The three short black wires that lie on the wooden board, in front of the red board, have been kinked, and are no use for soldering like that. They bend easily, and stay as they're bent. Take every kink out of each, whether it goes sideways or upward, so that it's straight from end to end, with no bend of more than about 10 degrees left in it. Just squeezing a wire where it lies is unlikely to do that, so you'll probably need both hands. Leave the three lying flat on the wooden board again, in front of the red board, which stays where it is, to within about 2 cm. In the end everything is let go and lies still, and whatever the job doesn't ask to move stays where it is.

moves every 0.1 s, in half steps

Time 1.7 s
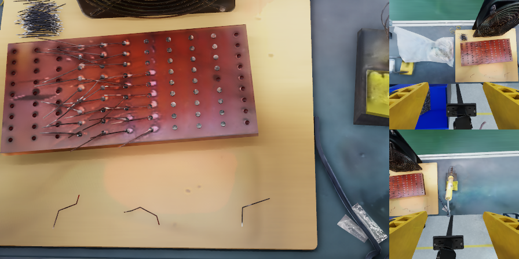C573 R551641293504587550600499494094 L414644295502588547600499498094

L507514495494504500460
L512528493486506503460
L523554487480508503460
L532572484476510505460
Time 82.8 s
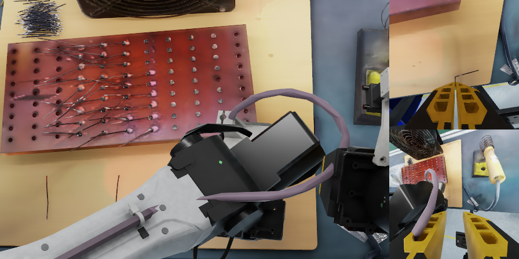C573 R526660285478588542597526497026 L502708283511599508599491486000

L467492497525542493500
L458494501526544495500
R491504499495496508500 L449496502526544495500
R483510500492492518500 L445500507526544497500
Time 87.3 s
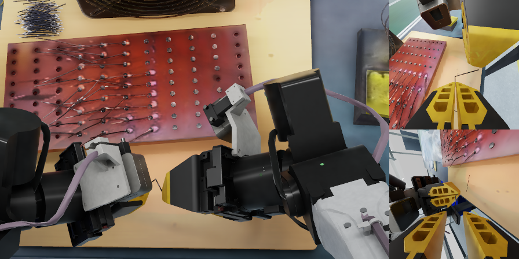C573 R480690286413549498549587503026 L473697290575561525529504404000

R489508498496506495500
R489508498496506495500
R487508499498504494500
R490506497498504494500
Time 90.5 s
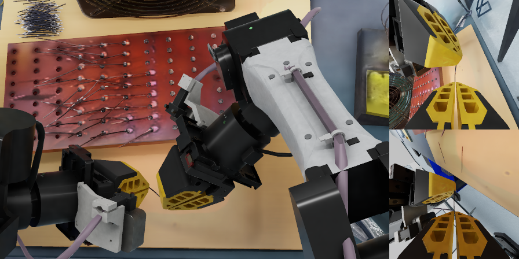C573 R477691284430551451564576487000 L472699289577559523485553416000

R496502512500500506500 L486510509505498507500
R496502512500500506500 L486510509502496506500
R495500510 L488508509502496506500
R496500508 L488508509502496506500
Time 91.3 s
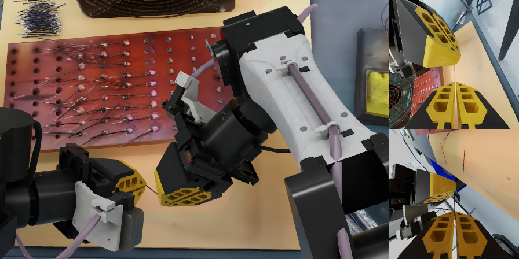C573 R476692285429550450562577488000 L471700290576560524485554417000

L497502503
L497502503
L497502503
L497502503
L497502503
L497502503
L497502503
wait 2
R500498500500500500530
R500498500500500500530
R500500500502500499517 L505494496
R503504501 L516484490501508491500
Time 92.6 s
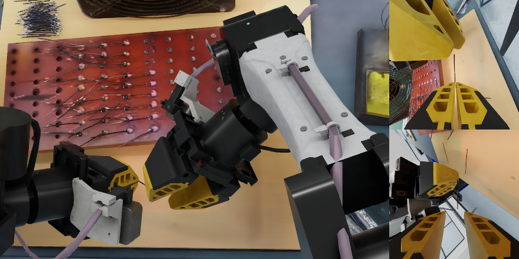C573 R476691285428548450561578487030 L468702292572564528486553416000

R502504499 L517484489500510489500
R502504499 L517484489500510489500
R513498506 L516486490501508491500
R521492511 L511488494502506493500
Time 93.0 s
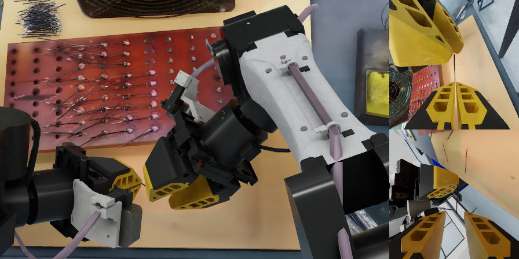C573 R476690285428548450562578487030 L469701291574562526485553416000

R543482518510504492500 L506492498
R561478520519506487500 L501496502
R577474508524508483500 L497500503494490502500
R586464496525506482500 L496502506488480502500
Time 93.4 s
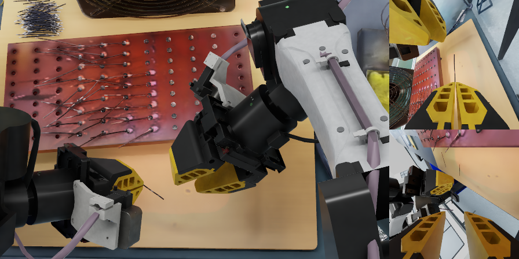C573 R485687289428555458565576489030 L470701291576561525486552416000

R579472484520504484500 L492504507484474504500
R581484477518504480500 L491510505479466506500
R581490472520506478500 L490516502472458506500
R578488474523508477500 L490520497469452507500
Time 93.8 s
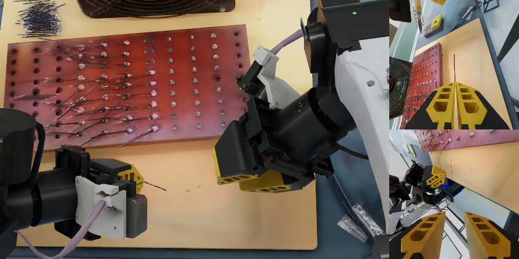C573 R498682288431565469570571493030 L470700291572563529497544410000

R570488476525508476500 L489524493465448509500
R553496481523508477500 L488526491463446509500
R541504485521510475500 L486528490461446510500
R527510486512508481500 L486526490463444509500
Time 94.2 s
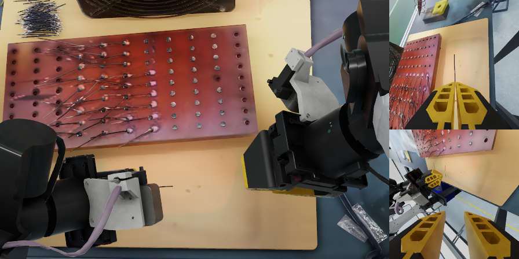C573 R505679286436575483576565501030 L471702289563571531515528405000

R518510485501506487500 L486522492465444509500
R512512487497504491500 L486516497469444507500
R509512490495504493500 L487514500469444507500
R509510490496504495500 L491508503471444508500
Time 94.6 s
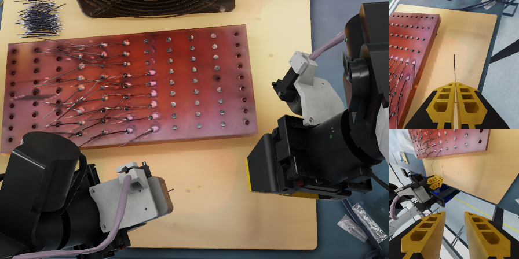C573 R506679286439577485578562501030 L470706285554579529535510407000

R507510491497504497500 L495502508473444508500
R506506493 L497500514477444506500
R503502497 L494504513475442507500
L493510509473444508500
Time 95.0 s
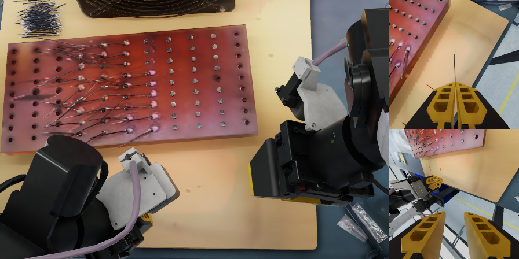C573 R506680285439578485579561499030 L471707283545585527555497417000

L495510510473444508500
L496508512474444510500
L498508511476444509500
L497510514476446509500
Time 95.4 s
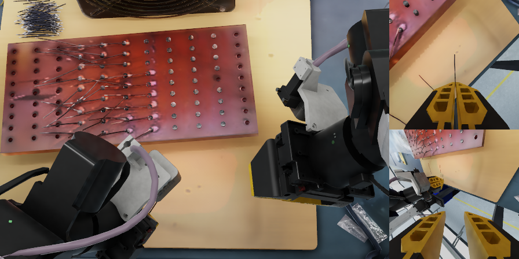C573 R506680285439578485579561499030 L471709282536591521573487433000

L497512514476446509500
L495514515476446509500
L497512514476448509500
L497512514476448509500
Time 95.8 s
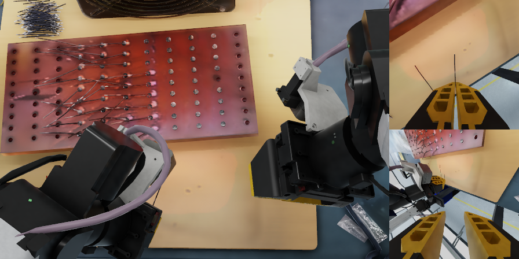C573 R506680285439578485579561499030 L471711281529595513587480454000

L497512516477448508500
L497512516476448509500
L497512514476450509500
L499510513476450509500
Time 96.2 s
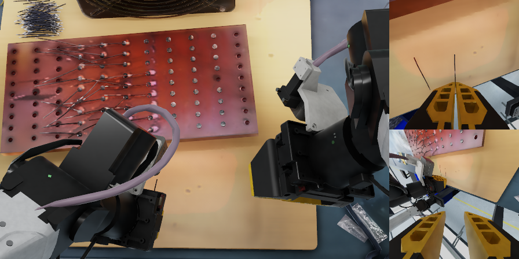C573 R506680285439578485579561499030 L471713281523597504595478478000

L498508511475450507500
L499506513483462506500
L497504516491474505500
L497502514497484503500
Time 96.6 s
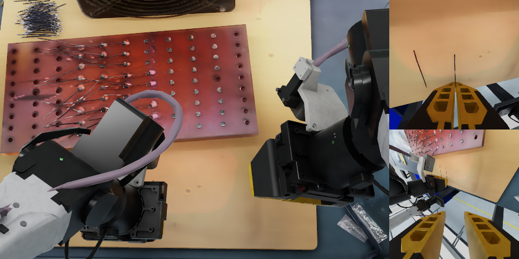C573 R506680285439578485579561499030 L472714281522598498597478494000

L495502515500490504500
L492504514501492504500
L493504515502492506500
L493504511502494506500
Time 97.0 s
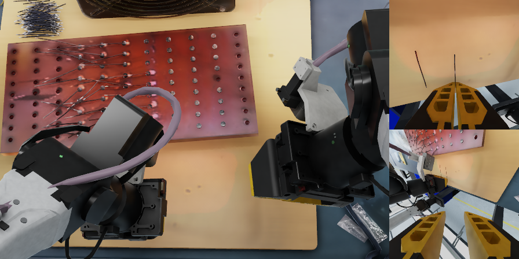C573 R506680285439578485579561499030 L472714282522598497598478497000

L493502511502496506500
L494500507
L495500504
hold
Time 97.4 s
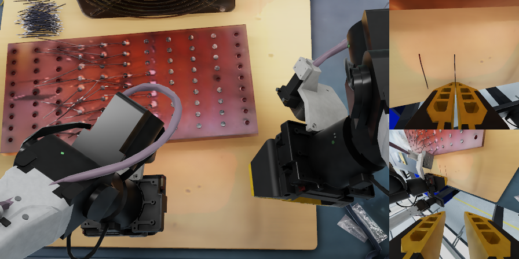C573 R506680285439578485579561499030 L471714283520598499598480498000

hold
hold
hold
hold
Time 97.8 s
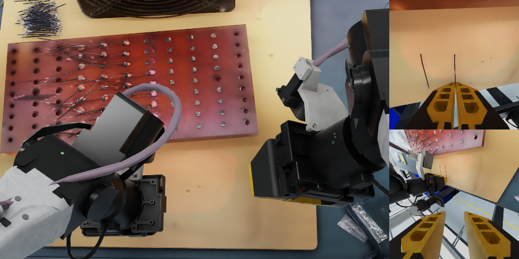C573 R506680285439578485579561499030 L471714283520598499598480498000

L502500499499500498530
L502500499499500498530
L502500499499500498517
hold
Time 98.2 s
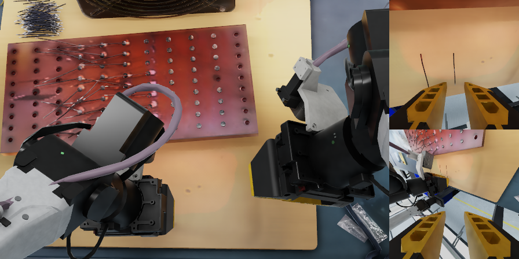C573 R506680285439578485579561499030 L471714283520598499598480498029

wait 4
L500486500
L500470500
L491442503511500502500
L484418508526498501500
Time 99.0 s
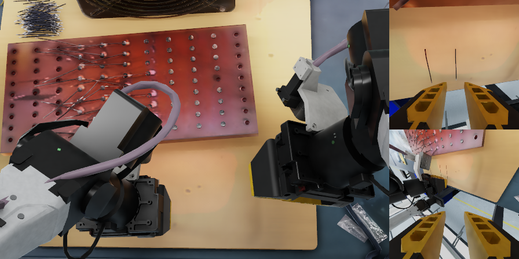C573 R506680285439578485579561499030 L470710282518598498598482499029

L464406513537498503500
L451408516540496504500
L443432513540496509500
L441450507536496512500
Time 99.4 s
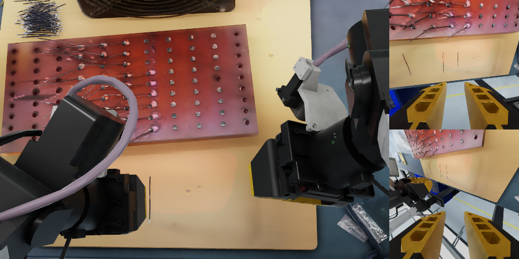C573 R506680285439578485579561499030 L464695285519596519598481498029

L454480498524498513500
L466500493511500513500
L476512492503502509500
L481514490501502508500
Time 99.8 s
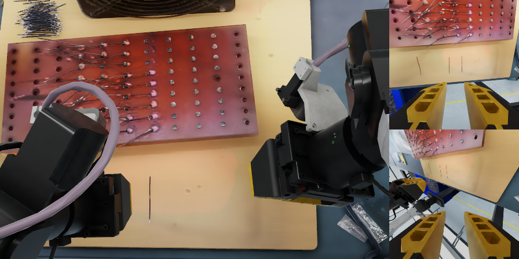C573 R506680285439578485579561499030 L461693286516595526599484498029

L483512489500502506500
L486510490500502506500
L491506493
L494502496
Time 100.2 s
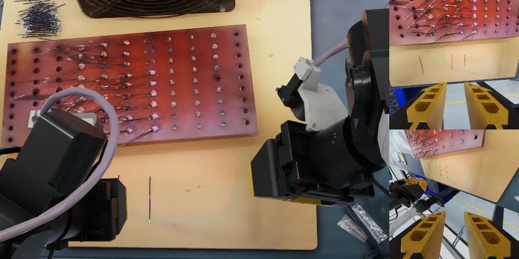C573 R506680285439578485579561499030 L459694285514596526599486498029

L497502497
hold
hold
hold
